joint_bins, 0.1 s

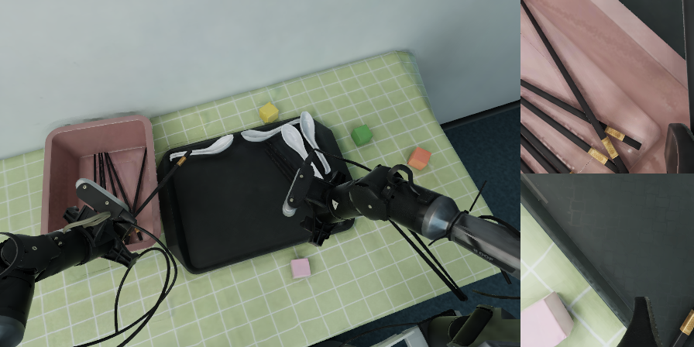R joints 24 93 -54 11 38 -31, 302 -143 87, 24 23 -94, 74 -68 2, 49. L joints -1 98 -66 -36 45 75, 388 194 127, 34 -42 -84, -82 -57 -5, 4. Camera 154 21 758, 36 -13 -92, -35 -94 0

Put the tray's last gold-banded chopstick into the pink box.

129 127 132 121 124 147 128 129 129 126 133 123 112 0
